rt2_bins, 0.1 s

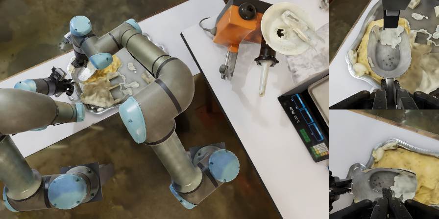R 528 211 163, -13 16 -98, 62 -76 -21, 1. L 463 292 121, 28 -35 -89, -78 -63 1, 14. Camera 100 6 1414, 13 -10 -99, -15 -99 8

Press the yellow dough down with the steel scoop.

0 131 120 139 128 128 128 255 128 143 130 128 128 128 255
